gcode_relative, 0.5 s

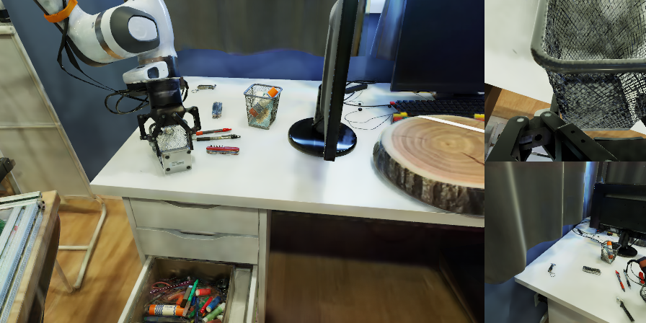R 345 362 54, 2 -37 -93, 100 6 0, 77. Camera 332 -324 478, 21 80 -56, 96 -27 -2

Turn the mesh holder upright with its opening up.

G91 G1 X0.2 Y0.0 Z15.5 A2.0 B0.2 C0.0 S37.8
